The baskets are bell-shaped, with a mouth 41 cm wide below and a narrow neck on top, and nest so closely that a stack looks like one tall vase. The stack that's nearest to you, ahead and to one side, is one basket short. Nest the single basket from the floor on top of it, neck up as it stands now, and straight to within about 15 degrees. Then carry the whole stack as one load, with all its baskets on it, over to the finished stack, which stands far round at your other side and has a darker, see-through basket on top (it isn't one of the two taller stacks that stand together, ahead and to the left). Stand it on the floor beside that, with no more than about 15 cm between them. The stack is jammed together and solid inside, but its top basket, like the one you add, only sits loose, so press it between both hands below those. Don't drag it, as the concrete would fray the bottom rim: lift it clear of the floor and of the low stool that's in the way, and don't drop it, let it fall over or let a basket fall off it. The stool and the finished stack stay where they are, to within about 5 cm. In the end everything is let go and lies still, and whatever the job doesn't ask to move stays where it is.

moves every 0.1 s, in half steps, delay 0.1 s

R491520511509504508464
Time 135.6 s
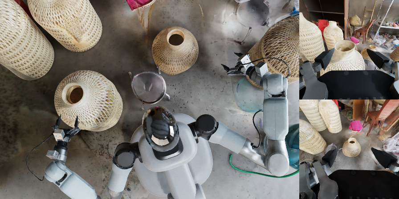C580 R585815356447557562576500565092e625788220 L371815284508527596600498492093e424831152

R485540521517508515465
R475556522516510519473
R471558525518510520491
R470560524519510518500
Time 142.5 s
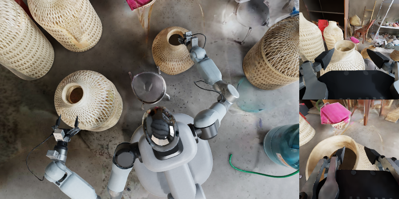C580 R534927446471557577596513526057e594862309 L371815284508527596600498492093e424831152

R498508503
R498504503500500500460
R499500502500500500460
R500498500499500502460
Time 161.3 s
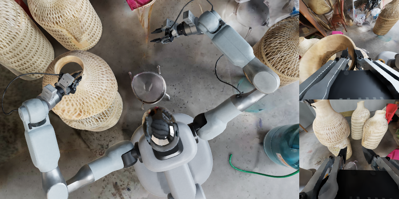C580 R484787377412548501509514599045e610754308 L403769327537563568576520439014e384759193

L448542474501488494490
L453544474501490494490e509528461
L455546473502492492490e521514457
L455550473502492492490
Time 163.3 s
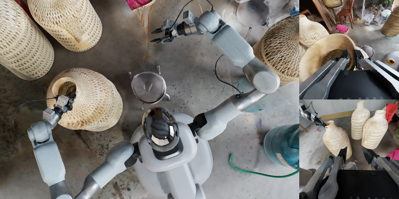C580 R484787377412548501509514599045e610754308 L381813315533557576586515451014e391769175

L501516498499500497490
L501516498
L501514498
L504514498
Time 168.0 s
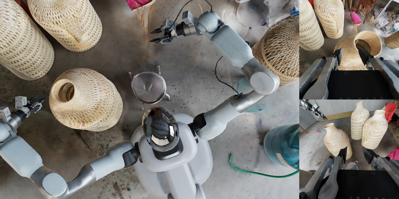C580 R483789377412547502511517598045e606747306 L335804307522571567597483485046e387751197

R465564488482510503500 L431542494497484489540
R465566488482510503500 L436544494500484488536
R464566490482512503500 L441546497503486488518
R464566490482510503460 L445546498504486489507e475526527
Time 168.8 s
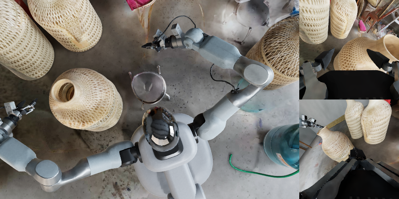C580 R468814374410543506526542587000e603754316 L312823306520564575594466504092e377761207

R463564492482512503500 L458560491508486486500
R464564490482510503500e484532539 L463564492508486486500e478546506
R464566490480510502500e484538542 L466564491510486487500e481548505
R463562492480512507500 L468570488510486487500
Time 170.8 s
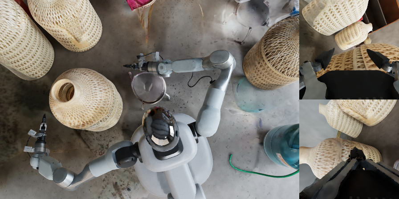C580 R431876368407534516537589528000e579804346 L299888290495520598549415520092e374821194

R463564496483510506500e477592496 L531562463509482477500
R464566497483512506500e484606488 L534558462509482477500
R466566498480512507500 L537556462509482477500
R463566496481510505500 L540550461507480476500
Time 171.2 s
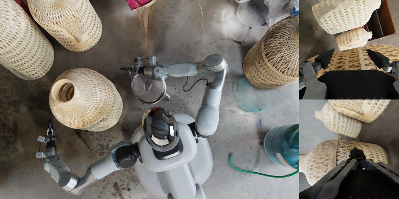C580 R424888366407531519534593514000e574821345 L304900282484515598532407520092e379826188

R463564499483510506500e473592475 L542548457507480476500
R464564497483510506500e479604464 L549544457507482476500e538510453
R466568498480512507500 L547542456506480474500e541510450
R479540499488508504500 L529522475505488484500
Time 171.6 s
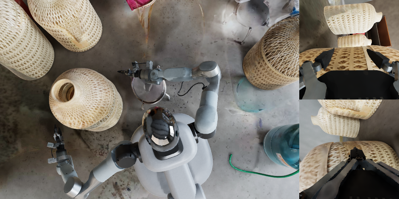C580 R417900365407530521530595499000e569838341 L312909273471514595512402518092e385828180

R482536499491506504500e486554473 L528514480504490489500
R478538501490508506500e484564465 L527514474504486486500
R478546494486508503500 L537526469503488483500
R486526496493504500500 L523512486502494492500e533514473
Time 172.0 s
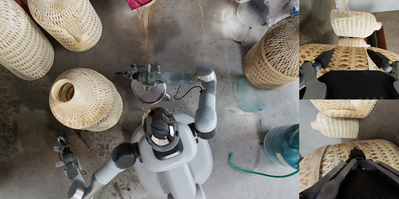C580 R412908365407528523527596491000e565849336 L317913268464514592500401515092e390828174

R487516502495502501500e490534478 L514506488501494494500e535516472
R486520501493504503500e490540471 L514504485503492490500
R489526498492506502500 L518510485502492489500
R490520497 L516508489501494494500
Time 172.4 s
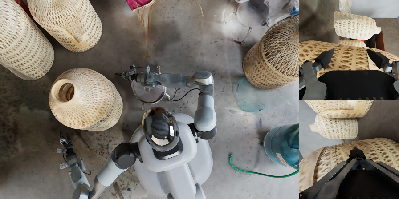C580 R410912364407528523525596486000e562855332 L320915265460515590493401513092e395830169

R490512501496502502500 L513506489500496496500e531514479
R491512499e493524480 L509506489500496496500e534518478
R492512498e494526478 L508502491502496497500
R494512499495504501500 L509502493502498497500
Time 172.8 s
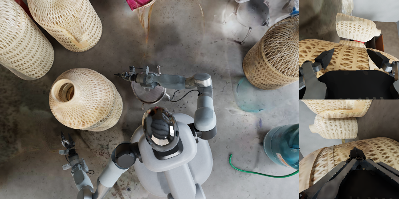C580 R409914364407527524524596484000e561858329 L322916263457516589489401512092e400831166

R492510498 L510506492500498496500
R493510496 L508506491500496496500e524510487
R495506497 L506504494e522512490
R497504498 L504500498
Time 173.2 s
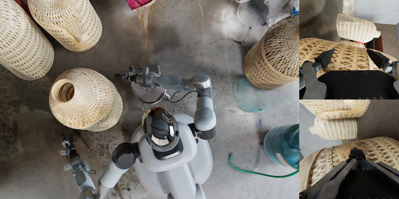C580 R408916364407527524523596482000e560861327 L323916262456516588486402511092e403832164

R497502498
R496502495
R498502496
hold
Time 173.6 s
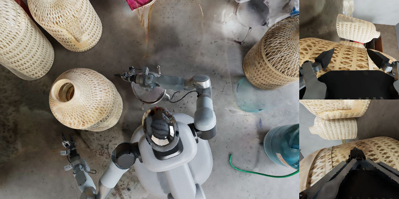C580 R407916364407527524523596482000e559861327 L323916262455516588486402511092e404833164

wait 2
R472498488 L507500527
R448496478 L510498553497500501500
R458496477 L508494545
R472500481e480518483 L513494536e517522499
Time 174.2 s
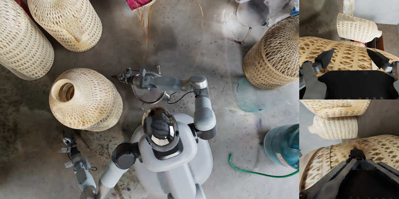C580 R401916361407527524523596481000e554862326 L325916268455517588487402512092e404834164

R475504480e481520482 L518502532e524526496
R468498472 L519494535
R479498480 L510492527
R488502486 L512496519
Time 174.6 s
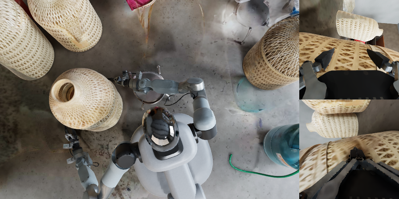C580 R396915357407527524523596482000e550864324 L328916274456517588487402512092e406837164

R489504484 L514500515
R487502478 L515502514e514514499
R488500477 L508502507e513514498
R488500474 L503498507
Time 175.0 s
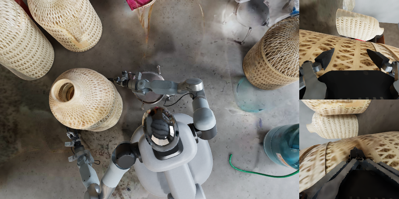C580 R395916357408527526523596482000e549865323 L331916277456517588487402513092e407838164

R485500470 L504496509
R486500466 L507496509
R484500465497494501500 L506500506
R483500462497494501500 L508500507
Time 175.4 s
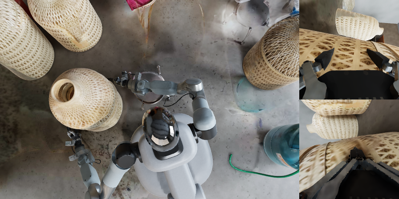C580 R394916357408527527523596482000e549865323 L331916278455517588487402512092e408839164

R481500458497494501500 L510500511
R482498459497494501500 L510500511
R485498459496492502500 L511500509
R487496460496492502500 L511500509
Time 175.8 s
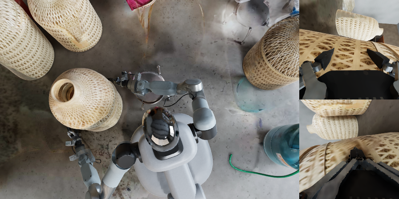C580 R394916357408528528523596482000e548865323 L331916278454517587487402512093e409839164

R487498460497492501500 L511500509
R487498460497492501500 L510500511
R487496460497492501500 L510500511
R487498460497492501500 L511500509
R487498460496492502500 L511500509
R487496460496492502500 L511500509
R487496460497492501500 L511500509
R486498461497492501500 L511500509
R486498461497492501500 L511500509
R486496461496492502500 L511500509
R482492456498490503500 L514496515503506499500
R479490453498490503500 L518494520505506499500
R478488452498490503500 L521492524507506497500
R477486449498490503500 L522490525507508497500
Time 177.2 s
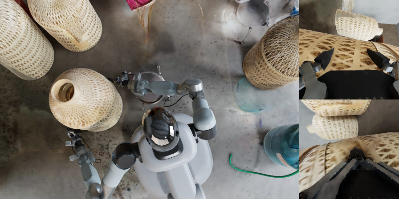C580 R394916357408528528523596482000e548865323 L331916278454516587487402511093e409840164

R475484445497488505500 L524490526504508498500
R474484442497488505500 L525488529503508499500
R471482439497488505500 L526488530504508500500
R470482438497488505500 L527486533505508499500
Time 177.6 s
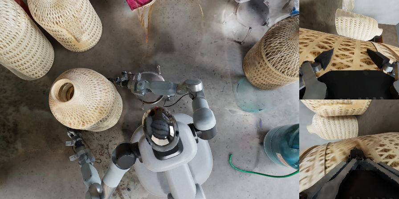C580 R394916357408528528523596482000e548865323 L331916278454516588486402510093e409840164

R470482438497488505500 L527486533505508499500
R470482438497488505500 L527486533503510499500
R470482438497488505500 L527486533503510499500
R471482436497488505500 L528486531504508500500e503506502
R471482436497488505500 L528486531505508499500e503508502
R470482438497486505500 L528486531505510499500
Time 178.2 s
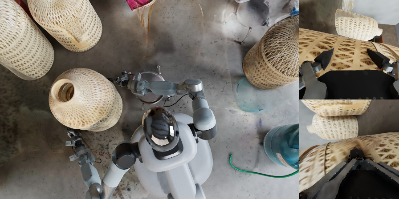C580 R394916357408528529523596482000e548865323 L331916278454516587486401510093e409840164

R470482438497486505500 L528486531503510499500
R470482438497488505500 L528486531503510499500
R470482438497488505500 L528486531504510500500
R470482438497488505500 L528486531504510500500
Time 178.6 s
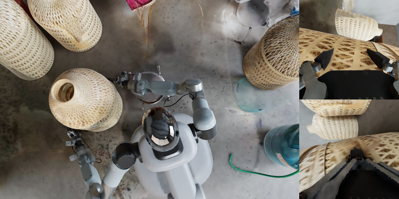C580 R394916357408528528523596482000e548865323 L331916278454516588486402510093e409840164

R470482438497488505500 L528486531504510500500
R468478437497486505500 L529484534507508497500
R468476437496486507500 L530482536509510496500
R465466437498488508500 L529474538511510497500
R464456439498488508500 L526468539510510499500
R464448439498486508500 L526458539508508498500
R464440439497486510500 L528448540508508498500
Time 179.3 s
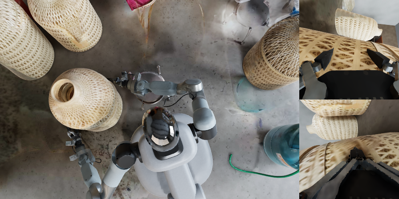C580 R394916357408528529524595482000e548865323 L331916278454516588485402510093e409840164

R468434441498488511500 L529440541509510501500
R468430441499488509500 L528436542511512502500e507494492
R468432441499486509500 L528440542511510502500e510498492
R467436443498486511500 L531444542510510499500
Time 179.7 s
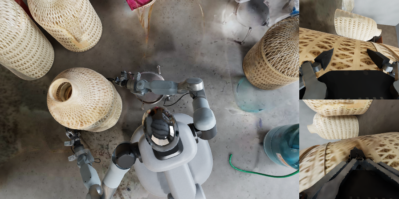C580 R394911356408528528524595482000e549864324 L331911278454516587485402510093e410838162

R468450444498488508500 L531456542510510499500
R468458441498488508500 L529462541509510501500
R468460441498488511500 L529464541509510501500
R468460441498486511500 L528464542509510501500
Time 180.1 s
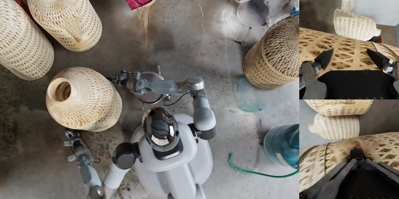C580 R394908357408528528524595482000e550863325 L331909278454516587484402510093e411837161

R469462442498486508500 L528466542509510501500
R469462442498488508500 L529468541509510501500
R469462442499488509500 L529466541509510501500
R468462441499488509500 L529466541509510501500
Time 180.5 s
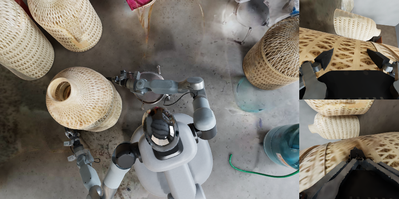C580 R394908357408528528524595482000e550863325 L331908278454516587484402510093e411837161

R468462441498486511500 L529468541509510501500
R468462441497486510500 L528468542509510501500
R468464441498488508500 L528468542509510501500
R468464441499488509500 L529468541509510501500
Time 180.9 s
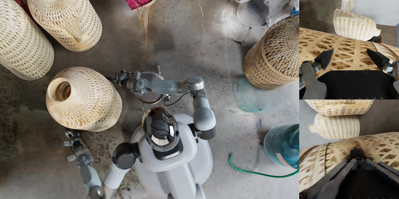C580 R394908357408528528524595481000e550863325 L331908278454516587484402510093e411837161

R468462441499486509500 L529468541511510502500
R468462441497486510500 L526468541511510502500
R468462441497488510500 L528468540509510501500
R469464439499488509500 L528468540509510501500
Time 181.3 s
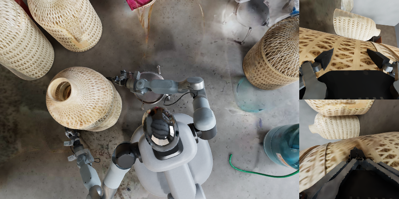C580 R394908357408528528523595481000e550863325 L331908278454516587485402509093e411837161

R469464439499486509500 L529468541509510501500
R468462441498486508500 L529468541509510501500
R468464441498486508500 L528468540509510501500
R468464441499488509500 L528468540509510501500
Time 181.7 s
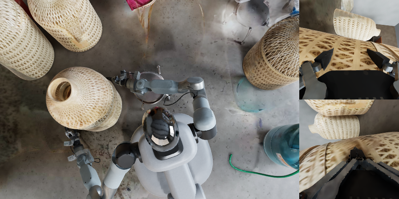C580 R394908357408528528524595481000e550863325 L331908278454516587485402510093e411837161

R469464439498488511500 L529468541509510501500
R469464439498488511500 L528468540509510501500
R468464441498486508500 L528468540509510501500
R468464441498486508500 L529468541509510501500
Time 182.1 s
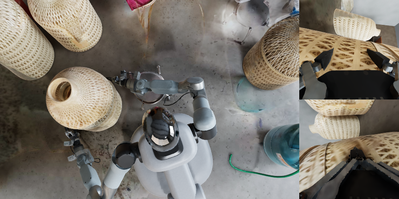C580 R394908357408528528523595482000e550863325 L331908278454516587485402510093e411837161

R468464441498486508500 L529468541509510501500
R468464441499488509500 L529468541509510501500
R468464441499488509500 L529468541509510501500
R468456441498486508500 L529460541509510501500
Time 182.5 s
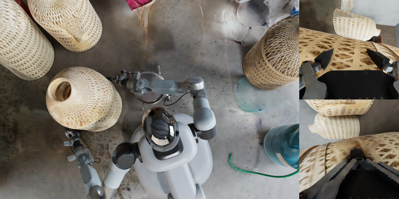C580 R394908357408528528524595482000e550863325 L331908278454516587485402510093e411837161

R469448439497486510500 L529452541509510501500
R469432439498488511500 L529438541509510501500
R468424441499488509500 L528430542509510501500
R469412442499486509500 L528418542509512501500e513488487
